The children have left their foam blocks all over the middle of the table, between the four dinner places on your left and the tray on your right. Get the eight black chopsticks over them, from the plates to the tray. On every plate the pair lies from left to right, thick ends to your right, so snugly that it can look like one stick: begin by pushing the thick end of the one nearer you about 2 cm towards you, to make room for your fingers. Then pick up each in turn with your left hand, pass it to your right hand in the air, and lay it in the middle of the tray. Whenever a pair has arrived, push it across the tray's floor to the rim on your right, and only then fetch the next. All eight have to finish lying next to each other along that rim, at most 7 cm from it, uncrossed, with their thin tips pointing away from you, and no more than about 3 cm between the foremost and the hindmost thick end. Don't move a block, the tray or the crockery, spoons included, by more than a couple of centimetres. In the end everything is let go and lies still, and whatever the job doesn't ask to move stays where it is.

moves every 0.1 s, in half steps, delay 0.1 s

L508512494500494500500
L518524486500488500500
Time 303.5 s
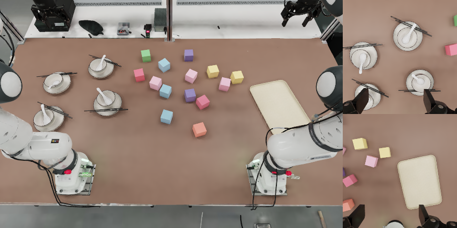C563 R637656432500600492600500502085e631612323 L368667445499600501600501502085e367613325

L532546474500476500494
L546560464502468500494
L548556458502470500494
L550558448502468500495
L550556444504466500495
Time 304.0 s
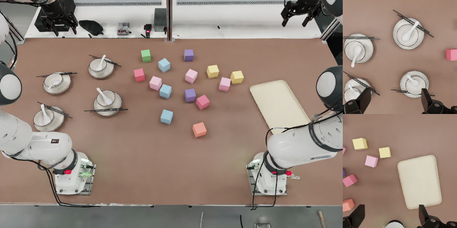C563 R637656432500600492600500502085e631612323 L373677442499600499598502517079e367613323

L550556444504466500495
L552560442504464498495
L554562440504464498495
L552560444504464498500
L554560442504464498495
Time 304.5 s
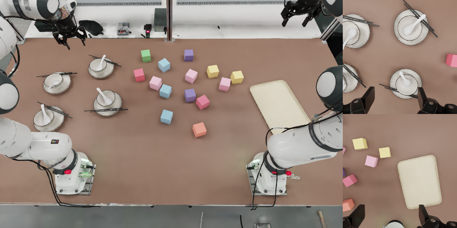C563 R637656432500600492600500502085e631612323 L382690435498600499592503539069e369612317

L556562442504462496495
L554558446504464496500
L554560444504462496500
L554560444504462496500
L554556446504464496500
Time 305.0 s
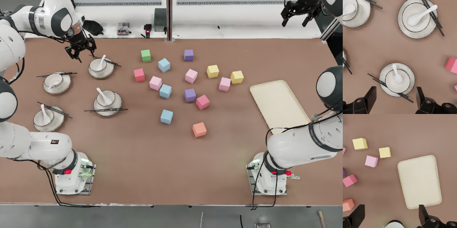C563 R637656432500600492600500502085e631612323 L391703428498600498581503559064e370611313

L554558446504464498491
L554558446504462498491
L552556448504462498491
L552556448504462496495
L552558446504462496495
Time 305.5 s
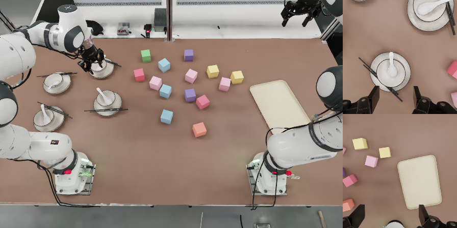C563 R637656432500600492600500502085e631612323 L400716420498600498565503576055e371611311

L550554448504464496500
L550556448504462498495
L552558448504462498495
L552556452504464498495
L554560452502464496495
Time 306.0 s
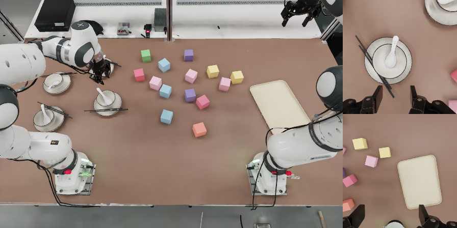C563 R637656432500600492600500502085e631612323 L409729412498600499546502589045e373611310

L554564454502462496495
L554564456502462496500
L556570458500462496495
L560574458500462496495
L558572460500464496500
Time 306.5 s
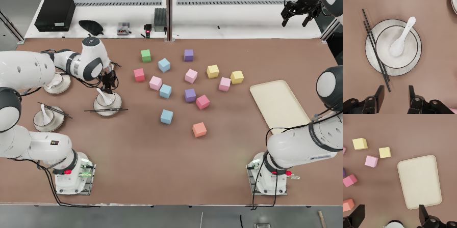C563 R637656432500600492600500502085e631612323 L417740404498600500524500597038e375612311

L554568462500466496500
L548558466500470496500
L538548472500476498500
L532540478500480500500
L524532484500484500500
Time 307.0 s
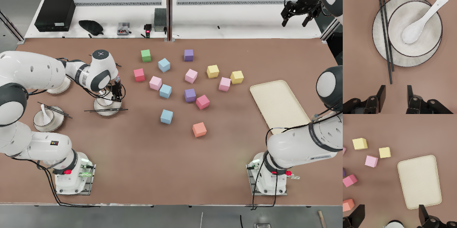C563 R637656432500600492600500502085e631612323 L426752398500600500504500600036e377612317

L518524490502490500500
L514520492502492500494
L512518492502494502494
L514518490502494502494
L516520490502494502500
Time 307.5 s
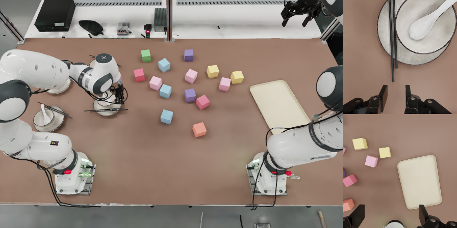C563 R637656432500600492600500502085e631612323 L428755396501600499496501600030e378613321

L516520490502492502500
L514518490502494502500
L510514492
L508510494
L506506496
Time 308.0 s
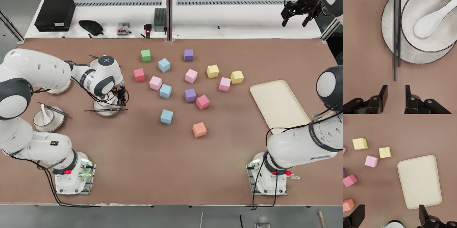C563 R637656432500600492600500502085e631612323 L430758394500600499492501600030e378613323

L504504498
L504504498
L504504498
L504504498
L504504498
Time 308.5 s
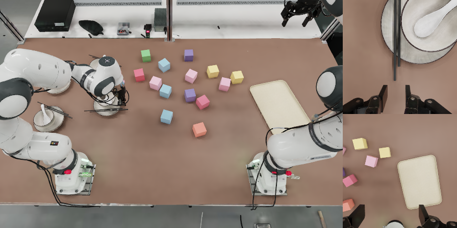C563 R637656432500600492600500502085e631612323 L430758394500600500492500600030e378613323

hold
hold
hold
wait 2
L496514500
L494528498
